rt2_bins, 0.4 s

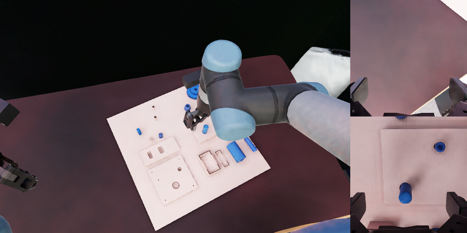R 465 -164 80, 0 0 -100, 25 -97 0, 85. L 331 253 319, 3 -3 -100, -64 -77 0, 85. Camera 143 4 759, 46 -11 -88, -22 -98 0

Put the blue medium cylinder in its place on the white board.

0 128 128 128 128 128 128 0 128 128 128 128 128 128 0
